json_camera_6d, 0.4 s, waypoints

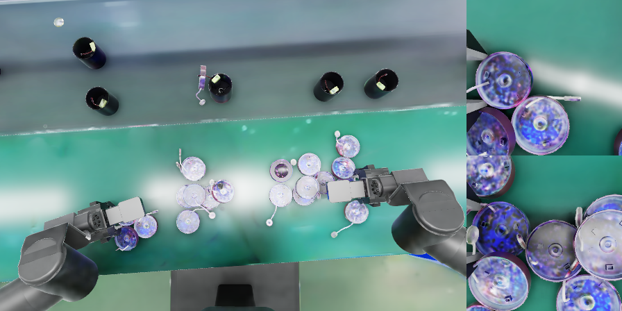R 331 80 845, 2 10 99, -11 -99 10, 45. L -312 164 837, 1 10 99, 32 94 -10, 45. Camera 866, 0 -10 -99
{"right": {"position": [0.331, 0.080, 0.845], "rotation": [-0.994, 0.113, 0.005, -0.112, -0.989, 0.101], "gripper": 0.045}, "left": {"position": [-0.312, 0.164, 0.837], "rotation": [0.946, -0.323, 0.028, 0.324, 0.941, -0.098], "gripper": 0.045}}

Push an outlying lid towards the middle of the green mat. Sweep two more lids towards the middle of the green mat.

{"right": {"position": [0.239, 0.064, 0.846], "rotation": [-0.987, 0.158, -0.020, -0.159, -0.982, 0.098], "gripper": 0.044}, "left": {"position": [-0.255, 0.158, 0.837], "rotation": [0.994, -0.107, 0.008, 0.108, 0.989, -0.102], "gripper": 0.044}}
